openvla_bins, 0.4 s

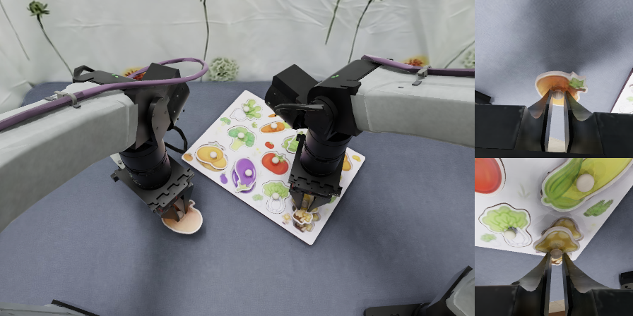R 118 77 581, 4 48 88, 95 26 -18, 12. L -101 87 552, -4 50 86, 66 -64 40, 13. Camera 584, 4 -50 -86

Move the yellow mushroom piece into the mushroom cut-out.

128 128 128 128 128 128 0 128 128 128 128 128 128 0
